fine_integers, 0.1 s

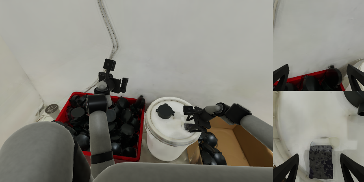R 442 -207 341, 2 43 -90, 100 -6 0, 65. L 580 161 526, 89 -33 -32, -35 -94 1, 89. Base. Camera 66 62 951, 71 1 -70, 3 -100 1
44202,-20708,34083,-20356,-19170,-4571,6471,58023,16076,52647,23525,-4101,16883,8942,0,0,0

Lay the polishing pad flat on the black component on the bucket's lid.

44241,-20756,33609,-20354,-19166,-4574,6489,58022,16065,52621,23530,-4106,16861,9000,0,0,-4
